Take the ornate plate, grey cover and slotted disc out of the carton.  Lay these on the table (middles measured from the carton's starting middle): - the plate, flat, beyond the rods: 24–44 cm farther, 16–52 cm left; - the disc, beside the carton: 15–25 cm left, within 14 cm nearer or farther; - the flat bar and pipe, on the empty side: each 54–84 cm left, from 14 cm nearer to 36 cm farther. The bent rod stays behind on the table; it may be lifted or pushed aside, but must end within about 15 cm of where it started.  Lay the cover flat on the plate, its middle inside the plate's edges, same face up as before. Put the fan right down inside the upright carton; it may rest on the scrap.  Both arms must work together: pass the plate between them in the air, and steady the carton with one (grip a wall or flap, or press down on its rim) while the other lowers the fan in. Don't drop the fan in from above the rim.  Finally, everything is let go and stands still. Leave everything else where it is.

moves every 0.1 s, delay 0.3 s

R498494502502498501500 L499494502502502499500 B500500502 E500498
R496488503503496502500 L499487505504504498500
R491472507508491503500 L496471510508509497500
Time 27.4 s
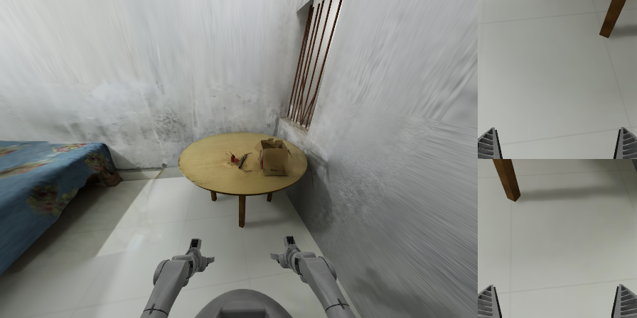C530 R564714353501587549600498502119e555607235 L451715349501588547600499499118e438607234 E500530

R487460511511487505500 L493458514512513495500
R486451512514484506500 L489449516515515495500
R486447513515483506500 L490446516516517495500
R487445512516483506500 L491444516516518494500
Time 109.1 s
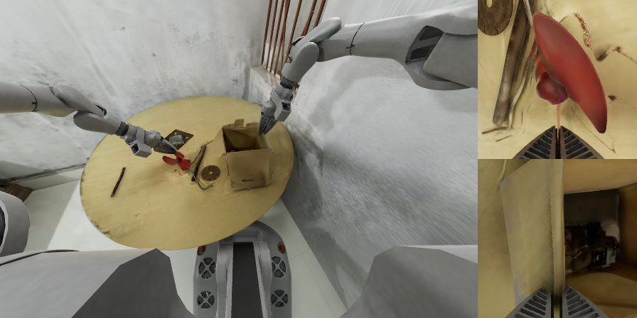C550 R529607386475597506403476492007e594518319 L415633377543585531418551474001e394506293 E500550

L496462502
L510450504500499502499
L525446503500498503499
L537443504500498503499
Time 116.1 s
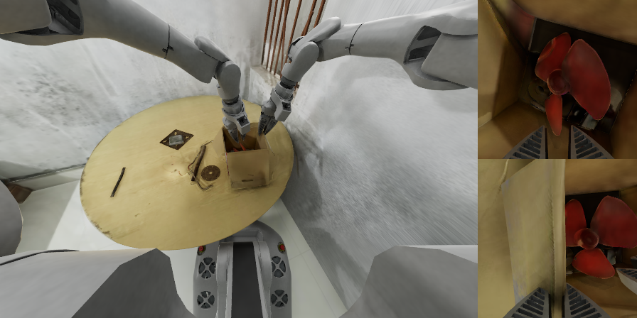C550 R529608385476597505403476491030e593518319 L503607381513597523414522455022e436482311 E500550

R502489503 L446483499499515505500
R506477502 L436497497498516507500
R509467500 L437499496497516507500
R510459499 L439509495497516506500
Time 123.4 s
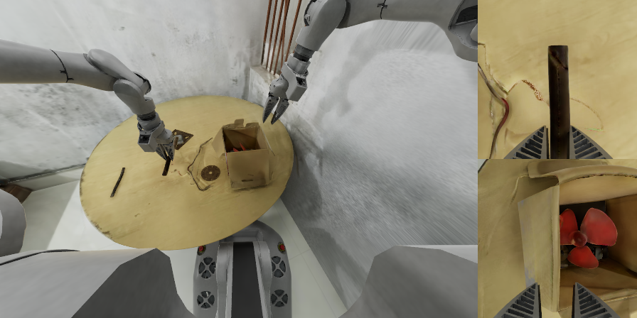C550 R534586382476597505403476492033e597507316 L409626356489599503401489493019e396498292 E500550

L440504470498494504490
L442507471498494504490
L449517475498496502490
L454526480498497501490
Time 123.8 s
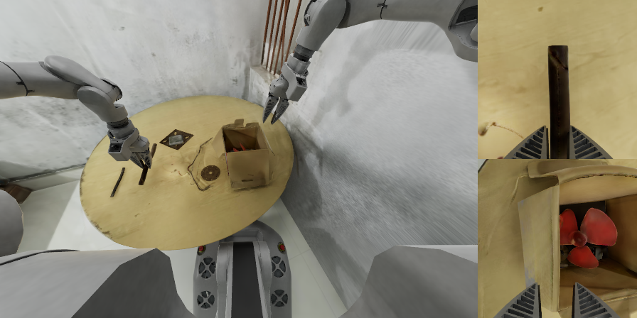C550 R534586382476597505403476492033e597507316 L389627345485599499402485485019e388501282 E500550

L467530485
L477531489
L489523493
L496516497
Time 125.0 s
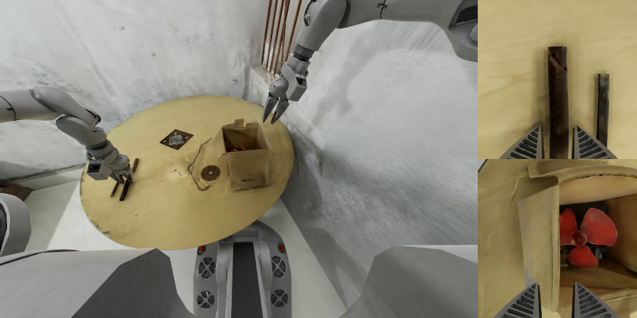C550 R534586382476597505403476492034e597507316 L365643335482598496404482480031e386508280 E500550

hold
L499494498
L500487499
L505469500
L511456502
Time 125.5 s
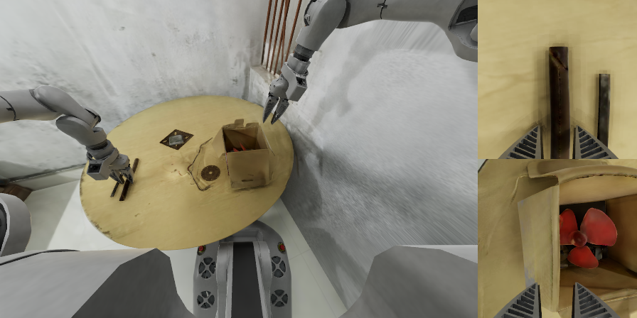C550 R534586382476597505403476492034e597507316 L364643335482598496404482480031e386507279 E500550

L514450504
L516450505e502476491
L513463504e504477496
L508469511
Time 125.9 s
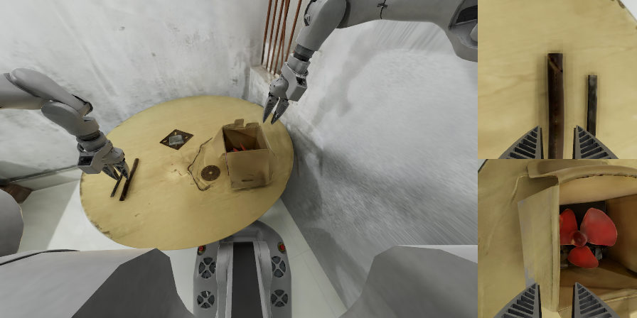C550 R534586382476597505403476492034e597507316 L366630335482598495404481480031e385504276 E500550

L505484506
L503494501
L502499498
L502500498
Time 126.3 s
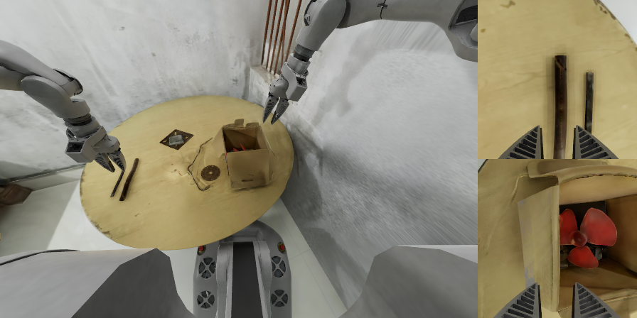C550 R534586382476597505403476492034e597507316 L370618336482598496404482480031e386497274 E500550

L502500498
L502500498
L502501498
L502501498
L502500498
L502500498
L502500498
L502500498
L502500498
L501500498
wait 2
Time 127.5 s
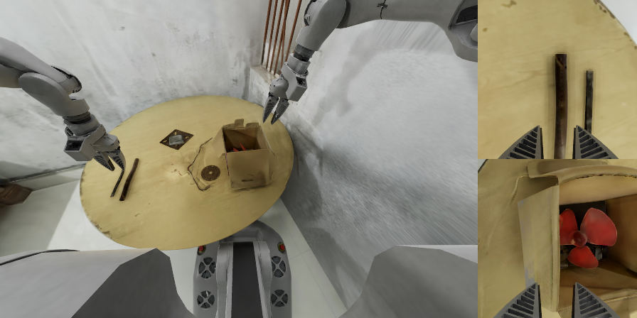C550 R534586382476597505403476492034e597507316 L370617336482598496404482480031e386497274 E500551

hold
hold
hold
hold
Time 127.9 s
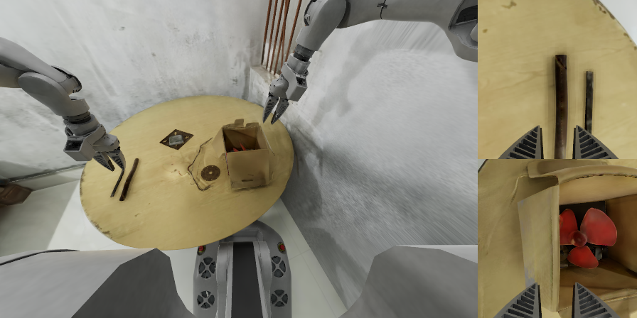C550 R534586382476597505403476492034e597507316 L370617336482598496404482480031e386497274 E500551

hold
hold
hold
hold
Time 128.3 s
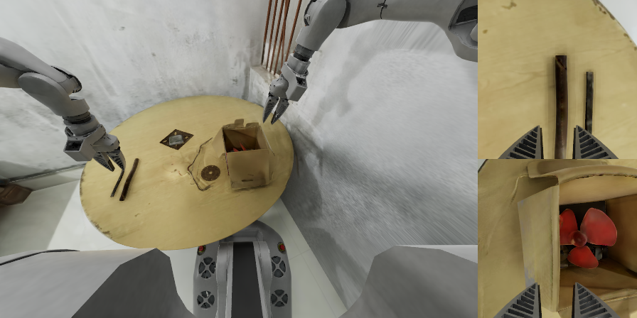C550 R534586382476597505403476492034e597507316 L371617336482598496404482480031e386497274 E500551

hold
hold
hold
hold
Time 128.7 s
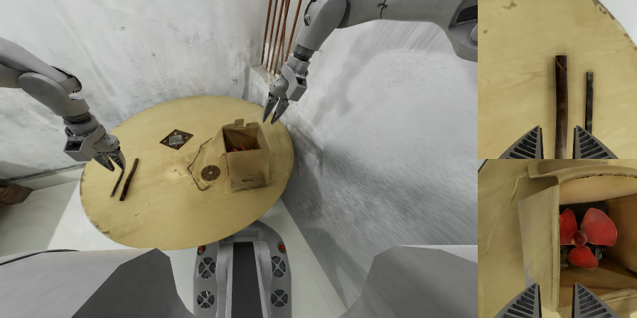C550 R534586382476597505403476492034e597507316 L371617336482598496404482480031e386497274 E500551

done
